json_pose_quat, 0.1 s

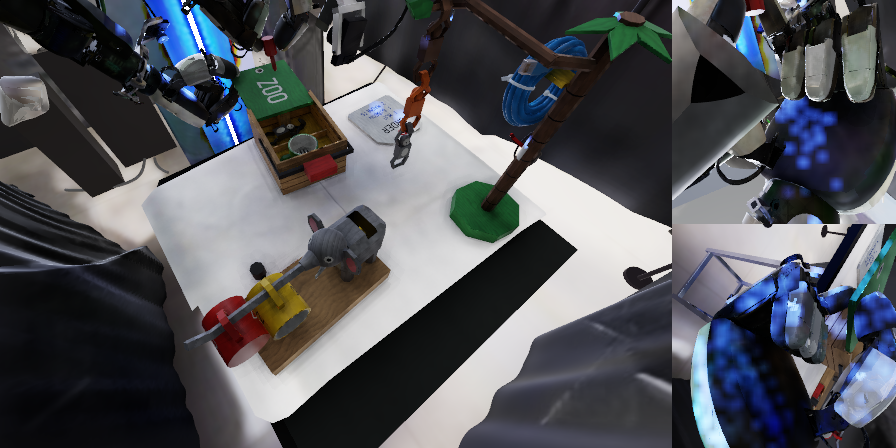R 154 -15 69, 41 90 14, 2 -16 99, 5, tips 16 87 74, 15 55 78, 15 73 13, 34 72 4, 50 73 -9. L 284 -2 184, -56 34 -76, -45 -89 -6, 13, tips 36 -94 65, 34 -53 67, 19 -73 9, 32 -72 -5, 47 -70 -19. Camera 668 -182 402, -41 33 -85, 60 80 2
{"right": {"position": [0.154, -0.015, 0.069], "rotation": [0.131, 0.167, 0.634, 0.744], "gripper": 0.005, "thumb": [0.016, 0.087, 0.074], "index": [0.015, 0.055, 0.078], "middle": [0.015, 0.073, 0.013], "ring": [0.034, 0.072, 0.004], "little": [0.050, 0.073, -0.009]}, "left": {"position": [0.284, -0.002, 0.184], "rotation": [0.109, -0.913, 0.209, 0.332], "gripper": 0.013, "thumb": [0.036, -0.094, 0.065], "index": [0.034, -0.053, 0.067], "middle": [0.019, -0.073, 0.009], "ring": [0.032, -0.072, -0.005], "little": [0.047, -0.070, -0.019]}}

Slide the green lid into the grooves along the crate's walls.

{"right": {"position": [0.163, -0.016, 0.069], "rotation": [0.132, 0.167, 0.635, 0.743], "gripper": 0.000}, "left": {"gripper": 0.000, "thumb": [0.036, -0.095, 0.065]}}
